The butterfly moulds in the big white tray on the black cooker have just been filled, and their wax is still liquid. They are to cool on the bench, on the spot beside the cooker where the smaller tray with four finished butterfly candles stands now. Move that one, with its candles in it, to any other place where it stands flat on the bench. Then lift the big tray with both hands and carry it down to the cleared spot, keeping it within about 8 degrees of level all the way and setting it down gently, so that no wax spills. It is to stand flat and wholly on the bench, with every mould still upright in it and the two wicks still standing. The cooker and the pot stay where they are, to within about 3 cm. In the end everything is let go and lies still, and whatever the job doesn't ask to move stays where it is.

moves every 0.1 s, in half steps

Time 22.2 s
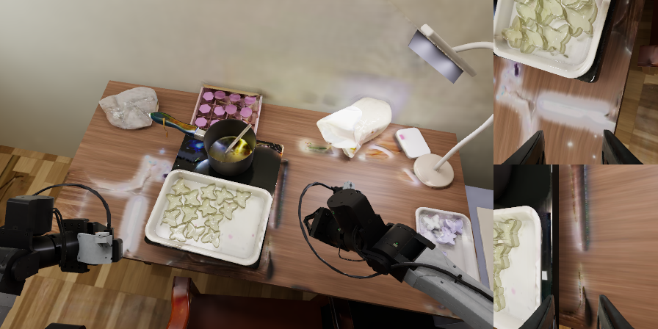C561 R539687312466582547585547479030 L427683300542581541504543410037

R438492527506512499500 L536524495509534504494
R422498530505510497500 L539532492509536504500
R444496524506508499500 L529524494507528503500
R457508529506508499500 L532532498505524503500
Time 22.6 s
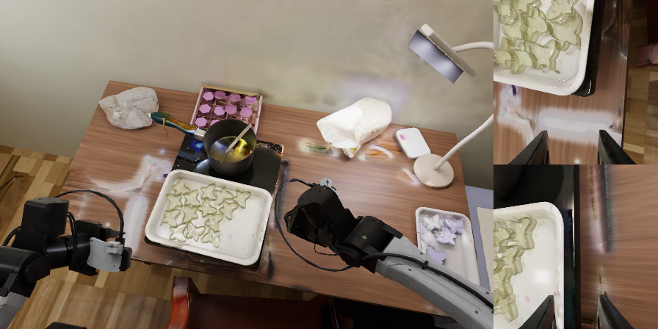C561 R529689315468583546586546477030 L431687300546580538490547412034

R466516535506508501500 L538536505506522501500
R463522540508508500500 L536544505502520502500
R468522531506506499500 L527544503499514504500
R471512528506504499500 L523536503501512504500
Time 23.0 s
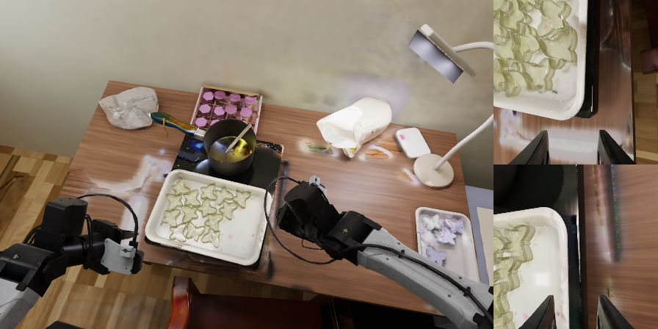C561 R524695319469583546586545475030 L437693302549580536482549415034

R478498523508504500500 L515524501501508504500
R482496522509504502500 L511520502
R486498519508504500500 L511518504
R488502519508504500500 L511520504
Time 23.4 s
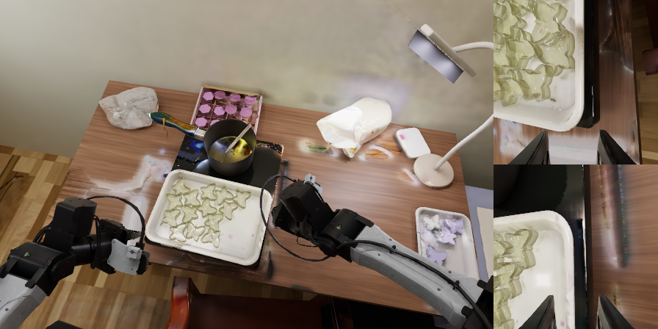C561 R522697321469583547585546476030 L439696303548580536479550416034

R488504519508504500500 L509520502
R488504521506504501500 L509520502
R491508518506504499500 L509520502
R491506518506504499500 L509516502
